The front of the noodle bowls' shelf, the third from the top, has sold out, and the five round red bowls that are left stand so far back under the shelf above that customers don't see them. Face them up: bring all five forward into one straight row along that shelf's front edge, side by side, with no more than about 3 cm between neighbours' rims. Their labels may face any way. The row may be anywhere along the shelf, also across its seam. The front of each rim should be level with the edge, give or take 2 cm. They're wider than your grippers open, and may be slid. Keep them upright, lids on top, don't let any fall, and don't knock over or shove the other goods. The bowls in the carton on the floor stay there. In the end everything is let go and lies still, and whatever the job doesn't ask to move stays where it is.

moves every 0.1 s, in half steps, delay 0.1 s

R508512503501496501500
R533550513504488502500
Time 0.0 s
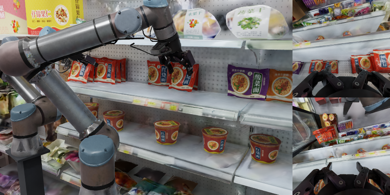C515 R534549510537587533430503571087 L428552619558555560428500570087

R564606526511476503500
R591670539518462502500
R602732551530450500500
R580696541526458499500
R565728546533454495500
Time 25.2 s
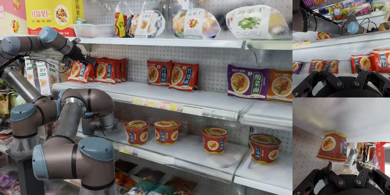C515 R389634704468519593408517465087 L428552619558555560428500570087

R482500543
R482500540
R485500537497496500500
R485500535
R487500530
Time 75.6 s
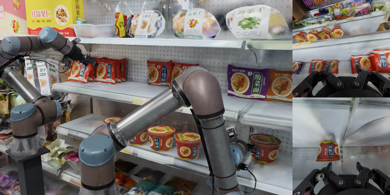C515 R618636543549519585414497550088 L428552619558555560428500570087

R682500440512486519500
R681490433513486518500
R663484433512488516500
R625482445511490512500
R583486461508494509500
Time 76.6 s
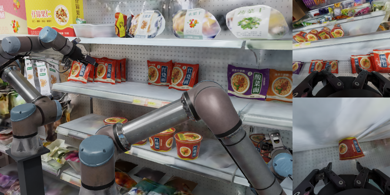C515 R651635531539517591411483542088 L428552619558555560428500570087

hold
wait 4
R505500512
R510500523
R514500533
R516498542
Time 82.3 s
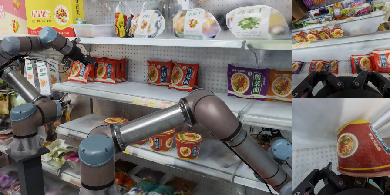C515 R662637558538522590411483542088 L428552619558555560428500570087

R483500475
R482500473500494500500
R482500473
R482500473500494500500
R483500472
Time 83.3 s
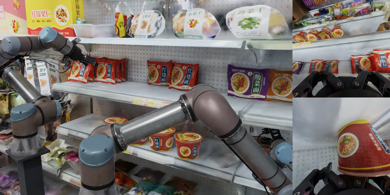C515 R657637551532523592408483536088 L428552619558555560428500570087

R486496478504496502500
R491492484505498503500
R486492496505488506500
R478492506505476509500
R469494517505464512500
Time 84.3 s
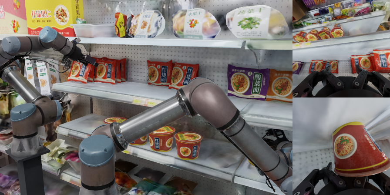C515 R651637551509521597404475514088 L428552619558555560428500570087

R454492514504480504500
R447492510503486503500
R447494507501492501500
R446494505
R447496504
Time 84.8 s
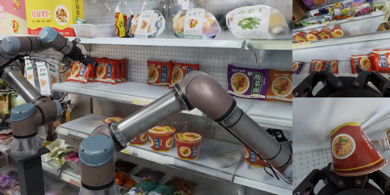C515 R644636553498519598404473504088 L428552619558555560428500570087

R450496504
R452496503500496500500
R452496503
R450496501
R449496503500496500500
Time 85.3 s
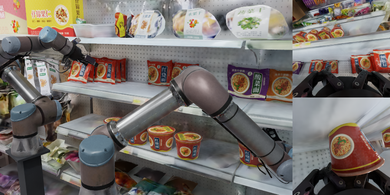C515 R637636554497519598404473502088 L428552619558555560428500570087

R449496503
R449496503500496500500
R449496503
R456496502
R456496502500496500500
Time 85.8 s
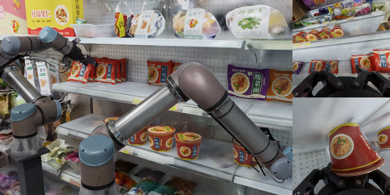C515 R630636554495519598404473500088 L428552619558555560428500570087

R456498502500494500500
R453498502500494500500
R450498501500494500500
R448496501500494500500
R448496501500494500500
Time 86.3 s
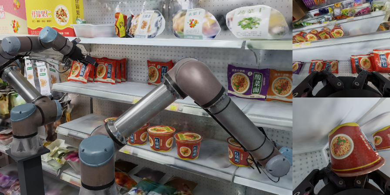C515 R623636554493519598404473498088 L428552619558555560428500570087

R448496501500494500500
R456496502
R456496502500494500500
R455496500500494500500
R452498500500494500500
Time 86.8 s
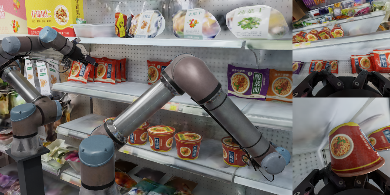C515 R616636554490519598404473495088 L428552619558555560428500570087

R449498500499492499500
R449498500499492499500
R448498498499492499500
R446496500500492500500
R455496500500494500500
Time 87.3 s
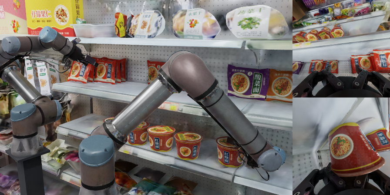C515 R609636554487519597404473492088 L428552619558555560428500570087

R455496500500494500500
R455496500500494500500
R452496497500492500500
R449496497500492500500
R449496497500490500500
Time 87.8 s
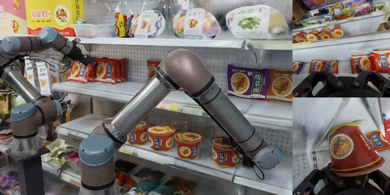C515 R602636554483519597404473489088 L428552619558555560428500570087

R448496498500490500500
R448496498500490500500
R455496497500492500500
R460498498500494500500
R468498497
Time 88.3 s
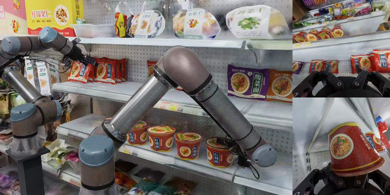C515 R595636554479519596405473484088 L428552619558555560428500570087

R477498499
R485496498
R500496497
R514494498
R518494487
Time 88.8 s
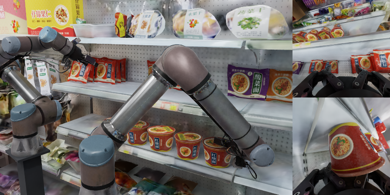C515 R592636554477519596405473483088 L428552619558555560428500570087

R520496474
R518498463
R515498457
R514498453
R513498451
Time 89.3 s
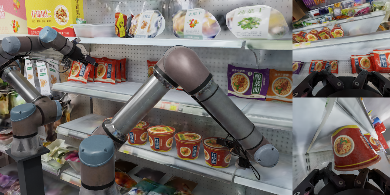C515 R595636550477519596405473483088 L428552619558555560428500570087

R511498455
R511498455
R513498454
R511498452
R513498451
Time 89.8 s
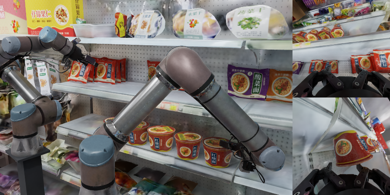C515 R597636543477519596405473483088 L428552619558555560428500570087

R513498451
R513500451
R511500455
R502468436502496487500
R492436419506494476500
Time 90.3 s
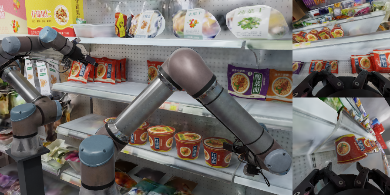C515 R598636536477519596405473483088 L428552619558555560428500570087

R483406400508492466500
R478382388510492457500
R481404412508494466500
R485430438506496476500
R492458464504498486500
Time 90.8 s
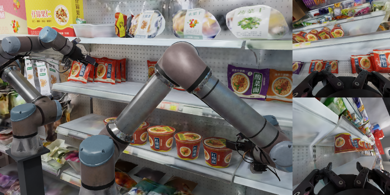C515 R596624523477519595403488479088 L428552619558555560428500570087

R495476483502498493500
R498486491
R499492496
R500494497
hold
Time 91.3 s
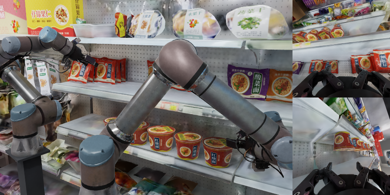C515 R595620519476519595403493478088 L428552619558555560428500570087

hold
hold
hold
hold
hold
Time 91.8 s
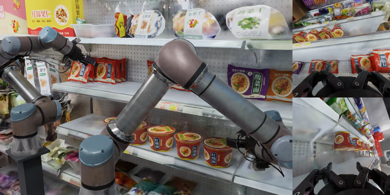C515 R595620519476519595403493477088 L428552619558555560428500570087

hold
hold
hold
hold
hold
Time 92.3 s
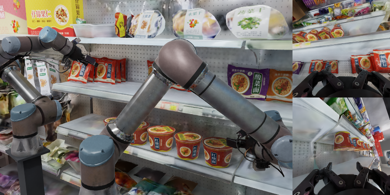C515 R596620519477519595403493478088 L428552619558555560428500570087

hold
hold
hold
hold
hold
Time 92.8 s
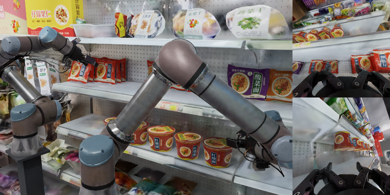C515 R596620519477519595403493478088 L428552619558555560428500570087

done
